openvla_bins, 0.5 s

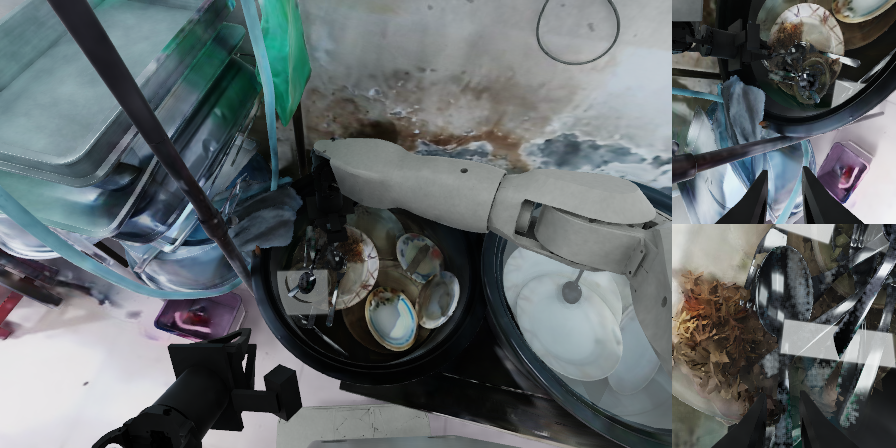R -11 15 814, 3 66 75, -99 14 -9, 21. L -119 155 437, 22 -23 95, 14 97 20, 21. Base. Head -3 60. Camera 1511, 0 -49 -87

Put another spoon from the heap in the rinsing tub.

128 128 140 128 128 128 58 128 128 128 128 128 128 62 128 128 128 128 128
